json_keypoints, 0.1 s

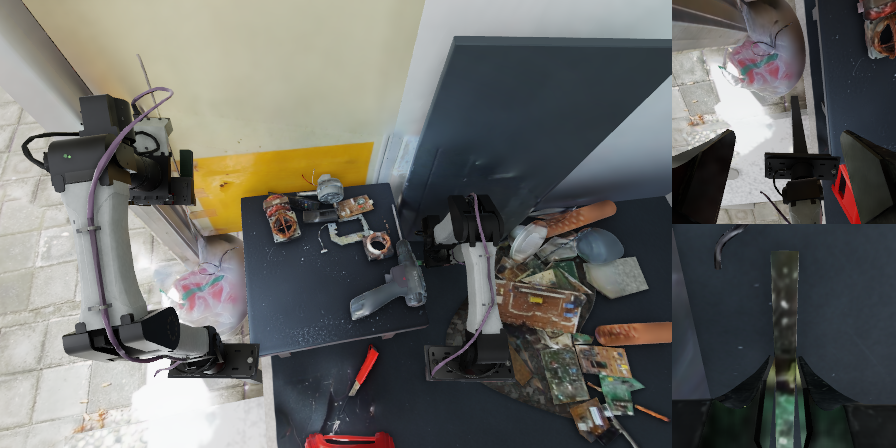R 370 -336 78, 10 -44 -89, -99 0 -11, 17. L 269 358 654, 46 2 -89, 2 -100 -1, 87. Camera -92 32 1255, 46 -1 -89, 1 -100 2
{"right": {"points": [358.5, -283.7, 185.4, 388.7, -336.0, 80.0, 351.6, -336.0, 76.0]}, "left": {"points": [213.4, 355.0, 760.6, 270.3, 304.1, 653.7, 267.9, 411.1, 655.0]}}

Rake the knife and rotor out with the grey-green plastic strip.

{"right": {"points": [346.0, -287.9, 161.9, 355.2, -340.9, 54.2, 335.3, -339.6, 53.7]}, "left": {"points": [213.2, 355.0, 760.7, 270.2, 304.0, 653.8, 267.7, 411.0, 655.1]}}
